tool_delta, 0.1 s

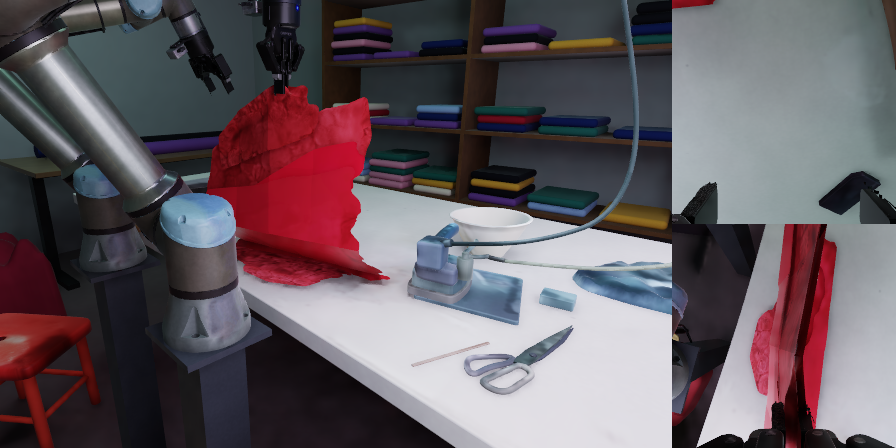R -113 -11 952, -4 100 5, 50 -2 87, 9. L -333 -3 1333, 31 88 35, -73 -1 68, 88. Camera 411, 0 29 96, 100 0 0

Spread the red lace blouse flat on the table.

R498513492499500500491
